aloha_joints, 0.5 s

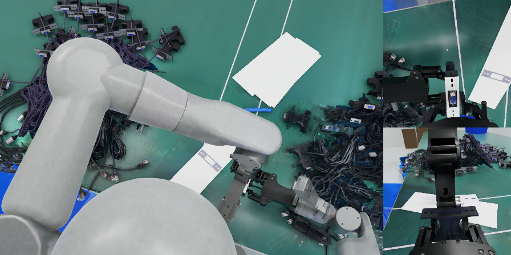R joints 0 42 -26 -78 35 -24 69, 320 -113 95, 12 98 -14, 99 -12 0, 41. L joints -97 0 114 -89 -3 -11 -60, 317 -98 144, -1 -10 -99, 12 99 -10, 22. Camera 73 -26 1044, 34 12 -93, 32 -95 0
[-1.693, 0.002, 1.985, -1.550, -0.060, -0.195, -1.042, 0.31, 0.004, 0.729, -0.458, -1.355, 0.607, -0.414, 1.201, 0.58]

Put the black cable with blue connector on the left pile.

[-1.685, -0.003, 1.993, -1.539, -0.054, -0.194, -1.033, 0.14, 0.004, 0.729, -0.458, -1.355, 0.607, -0.414, 1.201, 0.00]
